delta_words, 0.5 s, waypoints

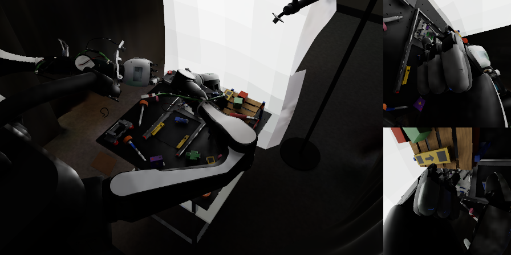R 47 784 745, -18 98 0, -47 -9 -88, 50, tips 36 107 71, 37 33 78, 23 74 6, 39 72 -7, 54 70 -19. L -189 731 859, 2 94 34, 100 1 -8, 95, tips 29 -133 76, 32 -13 81, 19 -74 13, 34 -73 -1, 48 -73 -14. Camera 899, 0 77 64, 100 0 0

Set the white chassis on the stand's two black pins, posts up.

R left 14 down 32 away 71 tipaway 5 cw 7 tipleft 1 close 4t500500500i500500500 L right 0
